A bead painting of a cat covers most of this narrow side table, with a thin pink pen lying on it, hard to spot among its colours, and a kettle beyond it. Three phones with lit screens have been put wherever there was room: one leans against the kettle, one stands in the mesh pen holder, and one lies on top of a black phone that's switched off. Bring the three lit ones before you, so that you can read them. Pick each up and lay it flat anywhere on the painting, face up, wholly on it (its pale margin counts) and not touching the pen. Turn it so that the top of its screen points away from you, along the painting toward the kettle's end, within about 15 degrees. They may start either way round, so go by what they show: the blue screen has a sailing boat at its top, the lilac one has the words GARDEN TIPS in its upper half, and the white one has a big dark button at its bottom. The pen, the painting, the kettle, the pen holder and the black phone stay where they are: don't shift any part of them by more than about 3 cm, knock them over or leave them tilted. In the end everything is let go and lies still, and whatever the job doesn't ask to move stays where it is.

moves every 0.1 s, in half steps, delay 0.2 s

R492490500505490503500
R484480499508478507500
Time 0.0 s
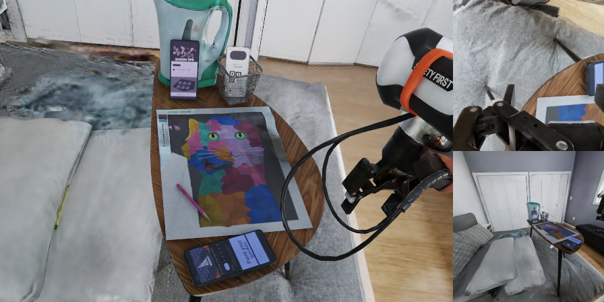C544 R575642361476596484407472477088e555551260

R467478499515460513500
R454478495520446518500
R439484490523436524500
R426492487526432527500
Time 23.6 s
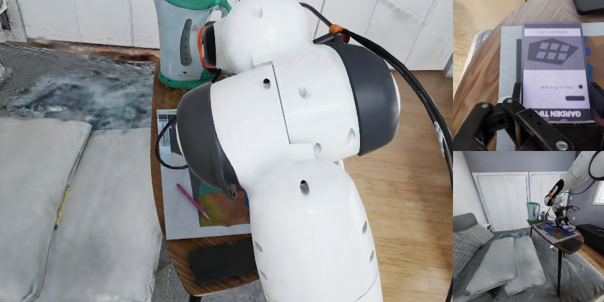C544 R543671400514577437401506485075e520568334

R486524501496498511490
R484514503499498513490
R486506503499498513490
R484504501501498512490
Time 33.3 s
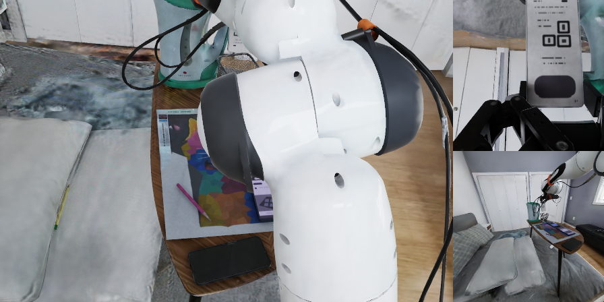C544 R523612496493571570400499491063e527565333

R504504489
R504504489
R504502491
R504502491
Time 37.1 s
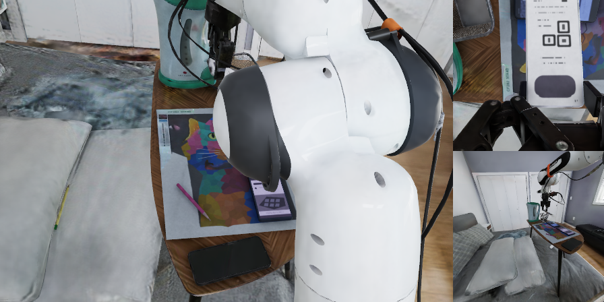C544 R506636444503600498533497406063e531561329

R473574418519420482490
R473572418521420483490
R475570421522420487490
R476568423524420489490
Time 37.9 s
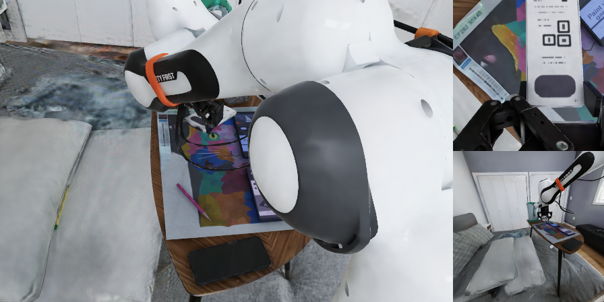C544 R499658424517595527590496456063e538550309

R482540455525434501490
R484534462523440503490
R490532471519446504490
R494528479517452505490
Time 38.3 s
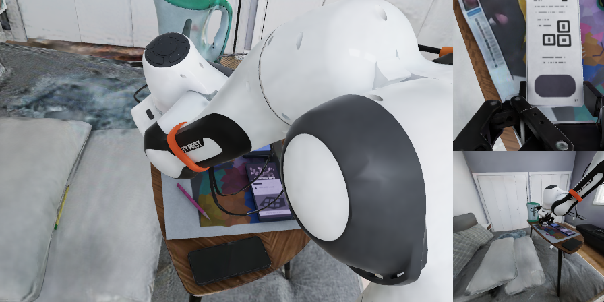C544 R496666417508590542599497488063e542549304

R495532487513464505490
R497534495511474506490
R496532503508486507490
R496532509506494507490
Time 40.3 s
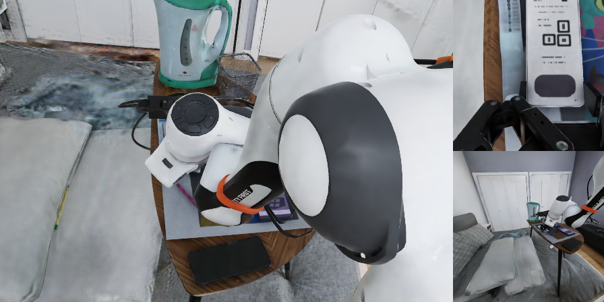C544 R495675414496586550600500509063e541550307

R504498497
hold
hold
hold
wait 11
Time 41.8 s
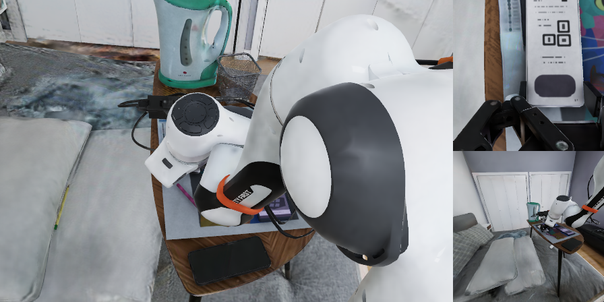C544 R495675414496586550600500509063e541550307

hold
R500500502500500500526
R500500502500500500526
R500490502500500500526
R500484500500500498516
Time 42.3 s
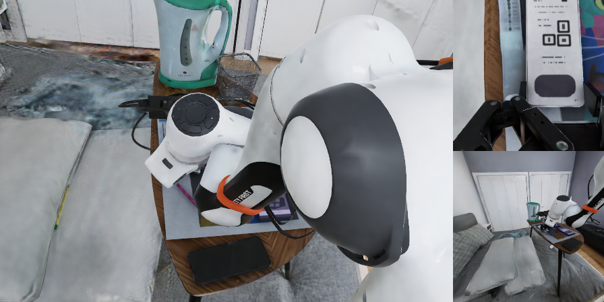C544 R495675414496586550600500509073e542549307

R502470500500498498506
R501456496
R501438487
R502424479
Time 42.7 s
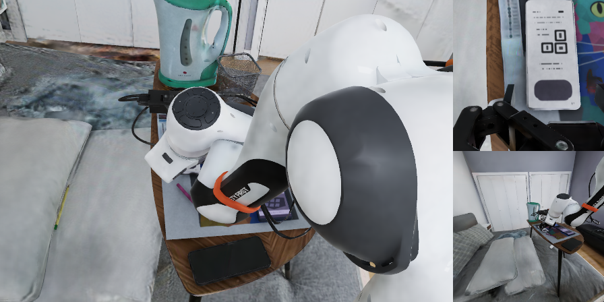C544 R495669415495586551600501508088e544548303

R500414469
R500408461
R501426465
R502446473
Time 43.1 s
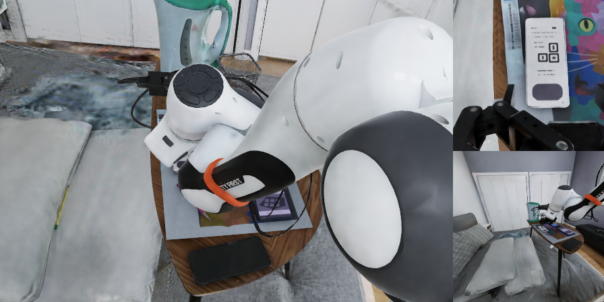C544 R495656413496586551600500508088e549547294

R502474481
R499494488
R497506495
R495510497
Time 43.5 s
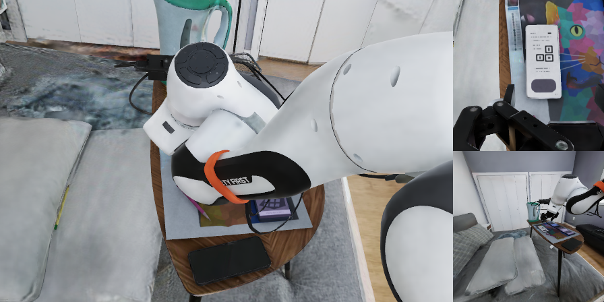C544 R496650410496586551600500508088e554547288

R496510499
R496510499
R496508501
R498508502
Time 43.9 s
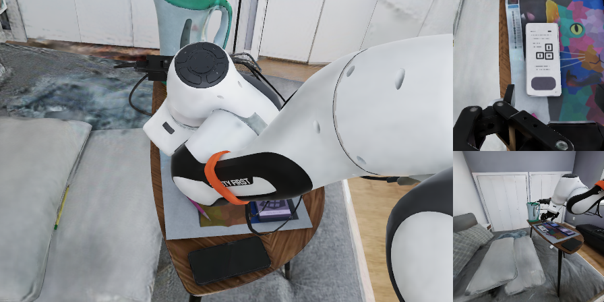C544 R495650410496586551600500509088e554547288

R499506504
R499504504
R499502504
R499500504
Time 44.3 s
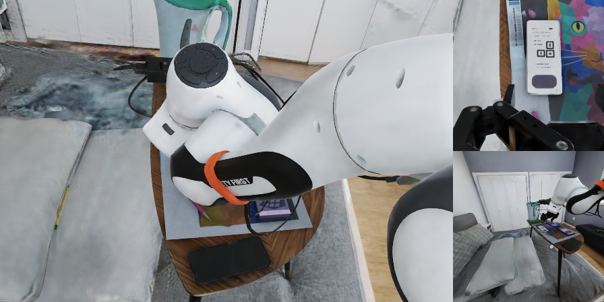C544 R496651409496587550600500509088e554547288

R499498504
R497496507
R497496505
R499498504
hold
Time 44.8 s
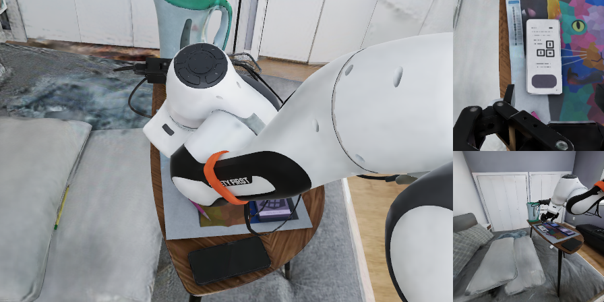C544 R495651410496587550600500509088e554547289

hold
hold
hold
hold
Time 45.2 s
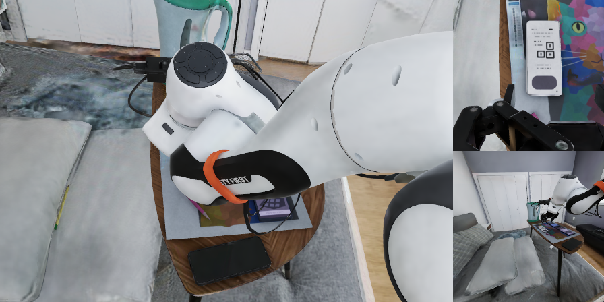C544 R495651410496587550600500509088e554547289

hold
hold
hold
hold
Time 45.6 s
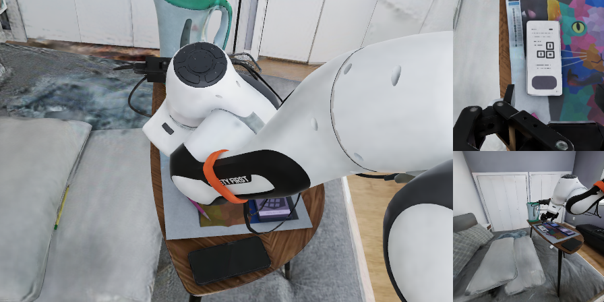C544 R495651410496587550600500509088e554547289

hold
hold
hold
hold
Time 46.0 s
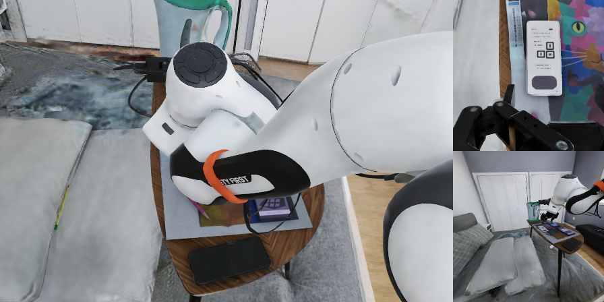C544 R495651410496587550600500509088e554547289

done
